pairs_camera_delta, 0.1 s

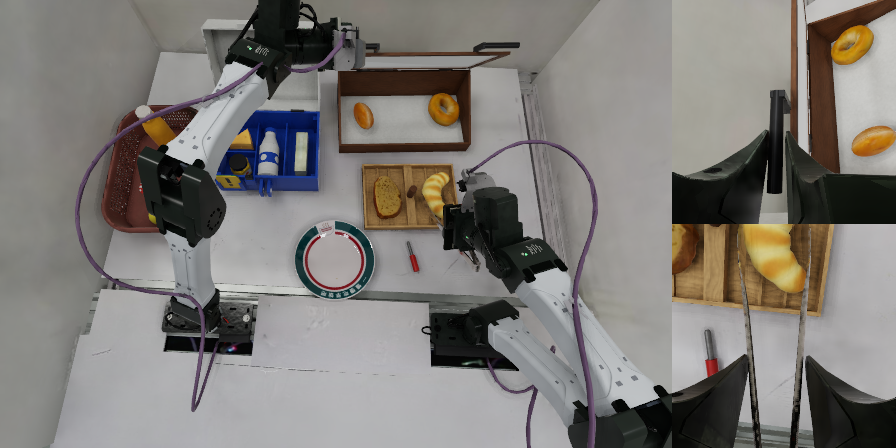R 274 14 773, -6 -33 94, 99 -11 3, 47. L 46 -353 670, 92 -19 34, 1 89 46, 11. Camera 839, 2 -31 -95

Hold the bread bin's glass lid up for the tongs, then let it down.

R: position x=+1 y=+6 z=-22 rotation rx=-2.7 ry=+0.3 rz=-0.9 grip=-4 | L: position x=+0 y=+12 z=+5 rotation rx=-0.3 ry=-2.2 rz=-2.2 grip=-5
